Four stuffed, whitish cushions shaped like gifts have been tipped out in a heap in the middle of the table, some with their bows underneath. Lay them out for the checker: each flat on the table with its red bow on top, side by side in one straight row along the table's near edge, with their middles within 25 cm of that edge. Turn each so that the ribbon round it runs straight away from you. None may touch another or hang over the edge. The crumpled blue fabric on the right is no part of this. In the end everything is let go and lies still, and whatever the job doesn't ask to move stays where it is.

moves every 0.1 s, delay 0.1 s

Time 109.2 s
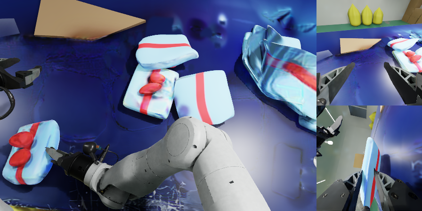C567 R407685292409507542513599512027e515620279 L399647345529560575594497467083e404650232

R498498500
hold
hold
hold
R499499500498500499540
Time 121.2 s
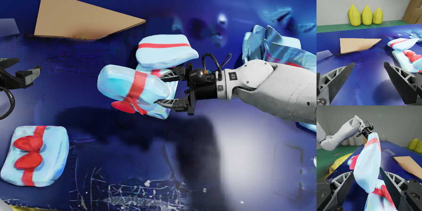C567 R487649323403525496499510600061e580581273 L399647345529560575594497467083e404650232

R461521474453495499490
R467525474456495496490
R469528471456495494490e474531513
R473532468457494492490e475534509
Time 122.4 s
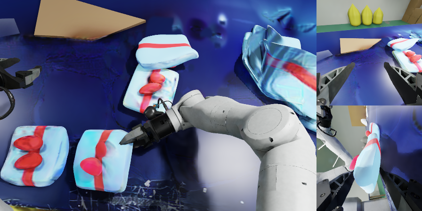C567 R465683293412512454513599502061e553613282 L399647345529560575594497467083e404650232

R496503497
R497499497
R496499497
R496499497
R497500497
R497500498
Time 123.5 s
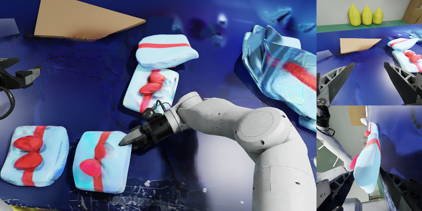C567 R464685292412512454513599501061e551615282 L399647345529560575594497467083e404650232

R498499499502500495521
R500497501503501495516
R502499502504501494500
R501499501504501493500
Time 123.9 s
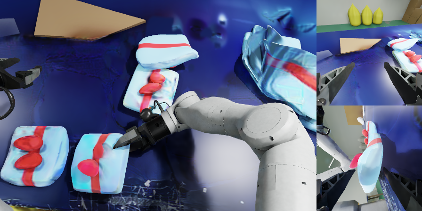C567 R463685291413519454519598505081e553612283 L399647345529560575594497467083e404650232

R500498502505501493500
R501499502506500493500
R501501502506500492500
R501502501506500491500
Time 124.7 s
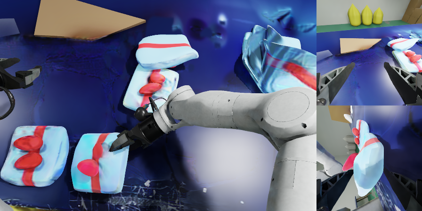C567 R462687290421543457539590520081e557600285 L399647345529560575594497467083e404650232

R526519514
R527515514
R527508512
R518503509
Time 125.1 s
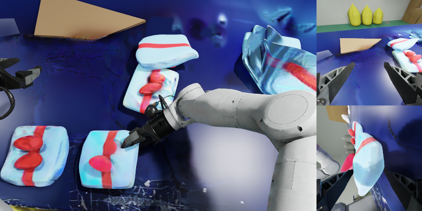C567 R471691294421545458539589521082e558602284 L399647345529560575594497467083e404650232

R509502505
R505501503
R505501503
R505501503
R504501502
R504501502
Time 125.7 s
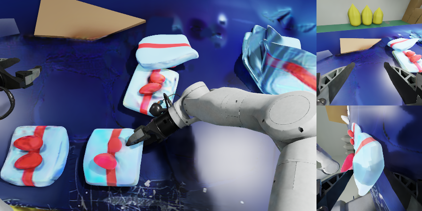C567 R473692296421545459540589521082e559602284 L399647345529560575594497467083e404650232

R502500502
hold
hold
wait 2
R503498501499500503500
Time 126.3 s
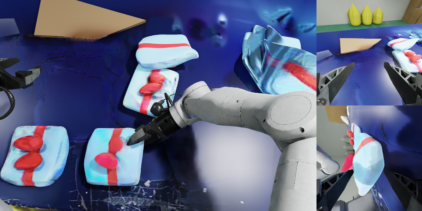C567 R474692296421546459541589521082e559602284 L399647345529560575594497467083e404650232

R505496502498500505500
R512499504498500503500
R517500506
R517501507
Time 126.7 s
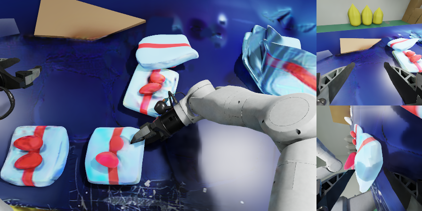C567 R477690298419541458536591520082e560603283 L399647345529560575594497467083e404650232

R515501506
R508501503
R503501500
R500500498
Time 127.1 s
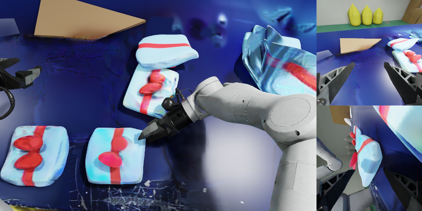C567 R482690301419542458537591520082e560603283 L399647345529560575594497467083e404650232

R500500498
R499500498
R499501498
R499501498
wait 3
R503488501499500501500 L507503493499503500500
R506476502 L514507486498506501500
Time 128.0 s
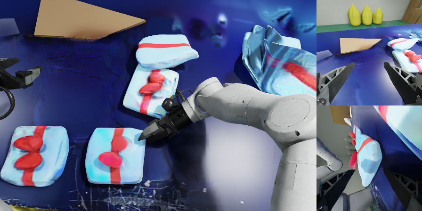C567 R482690300419541457536591519082e561602283 L400647344529560574594497466083e404649232

R512463506501502501500 L525513474496511501500
R515455506501503501500 L534518465495516501500
R526455504501514500500 L538521459494519501500e482491468
R534458502501524499500 L539522457494520501500e479487468
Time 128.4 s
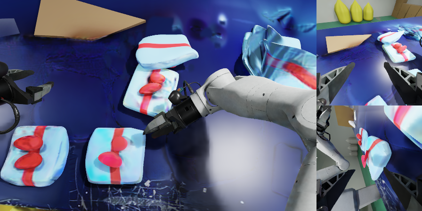C567 R488676302417540462537591516082e571592278 L412652334542563565586495449083e402649224

R537463497500526500500 L538524456494520502500
R532467496501525502500 L540524455494520500500
R524476497500519502500e535494445 L542524457495520499500
R516483498500513502500e522500458 L542524458495520499500e484485482
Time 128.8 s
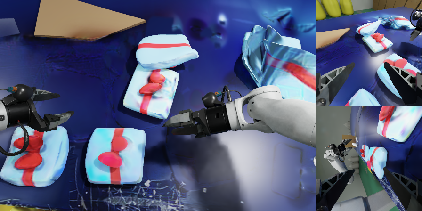C567 R503663302409541494541591502082e593581258 L429661317558568546568491427083e396645214

R507489500501506501500 L544525459496520498500e482484485
R502495501 L542528459496519499500
R499497501 L541526466496515497500
R500498501 L538524472497513497500e493494499
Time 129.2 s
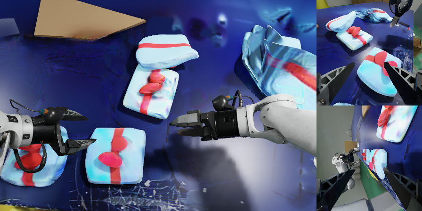C567 R505660302408540502540592499082e598581249 L447671302570567525545485412083e393641208

L528519481498509498500e490493501
L518515485498506500500
L510507493
L504502498
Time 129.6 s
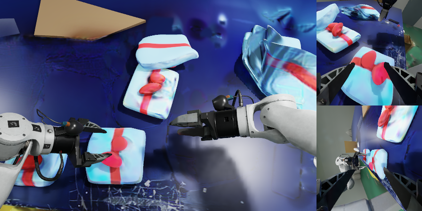C567 R505659302408540502540592499082e598581249 L458677295574566515534482408083e391639208

hold
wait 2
L506505502
L511510503501500500500
L516514503
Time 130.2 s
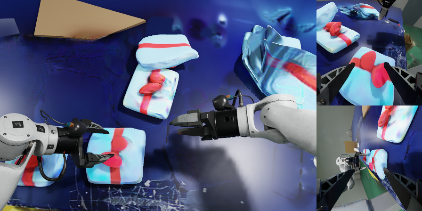C567 R506659302408540502540592499082e598581249 L459679295573566515534483408083e392640209

L518515503
L517513503
L515511503
L508506501500500499460
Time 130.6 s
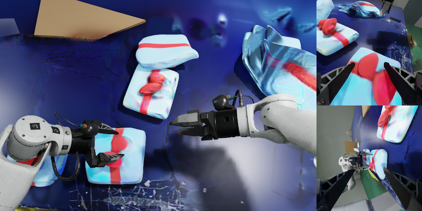C567 R506659302408540502540592499082e598581249 L466685297573566515534483408083e395643210

L503502500500500499460
L500501500500500500460e496498501
L499502500500500500460e496497501
L498502500500500501460
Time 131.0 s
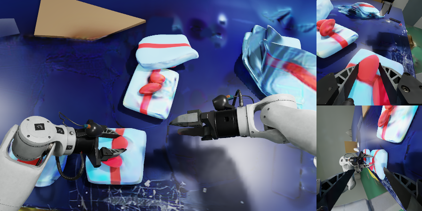C567 R505659302408540502540592499082e598581249 L468685297574565515534483407048e396644211

L498502500499500501460
L498502500499500501460
L499502500500500500460
L499493500
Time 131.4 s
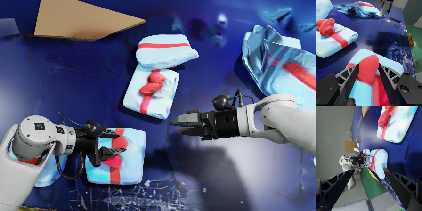C567 R505659302408540502540592499082e598581249 L468685297574565515534483407047e395643212

L499484500
L500479500
L502477500
L502484500
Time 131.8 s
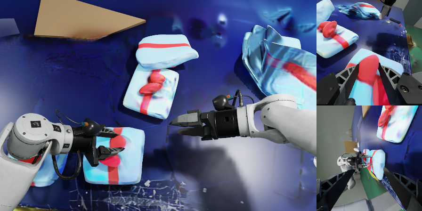C567 R505659302408540502540592499082e598581249 L467681297574566515535482408047e394643212

L502491501
L502495501
L502496500
L502496500
L502496500
L502497500
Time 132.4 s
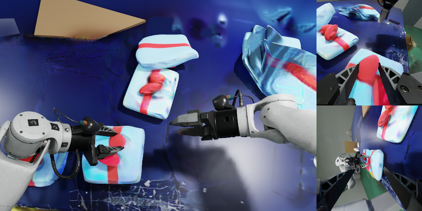C567 R505659302408540502540592499082e598581249 L467679297574566515534483408047e393642212

L501498500
hold
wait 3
L493500494500502501490
L486500487501504502490
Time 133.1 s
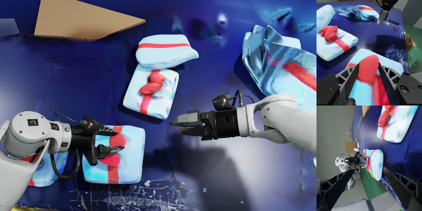C567 R505659302408540502540592499082e598581249 L467678296574565515533483407047e393642212

L482509484501505502490
L482516483500505502490
L488520490499503501490
L495519496e495495499
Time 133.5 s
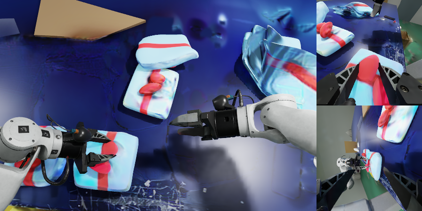C567 R505659302408540502540592499082e598581249 L461681291574567511527486405047e390638208

L499512498e496496500
L499505497
hold
hold
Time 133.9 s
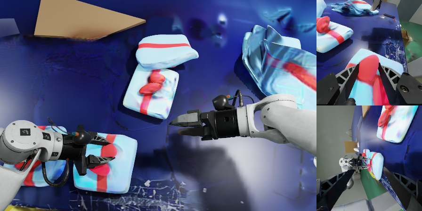C567 R505659302408540502540592499082e598581249 L460685290574567510526485405047e389637208

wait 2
L500501500500500500535
L500501500500500500535
L500500500500499500529
L500500500500499500509
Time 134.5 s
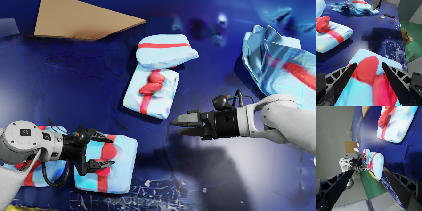C567 R505659302408540502540592499082e598581249 L460685290574567510526485405076e389637208

hold
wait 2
R503503509500503500500 L493494500
R506505519500507499500 L486488499
R512509534500513498500 L482481504
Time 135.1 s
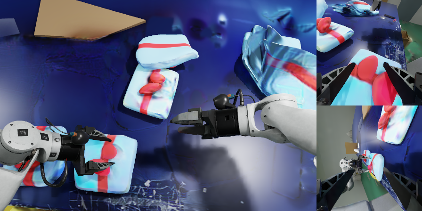C567 R506659305408540505540592498082e598581249 L459683290574566511527485405080e388636208

R515511543500517498500 L482476510
R518513548500520498500 L490470527e483490531
R518514551500521498500e499512504 L499467540e483491548
R517514552501521499500e497515507 L503471543
